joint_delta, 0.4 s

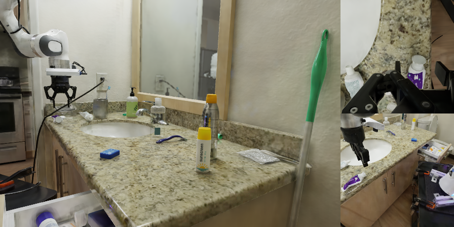R joints 11 3 -4 -135 0 138 -47, 505 60 91, 1 1 -100, -78 62 -1, 59. Camera -278 -844 235, 91 39 -15, 40 -92 3

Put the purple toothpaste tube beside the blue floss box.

R526560525576495474518499
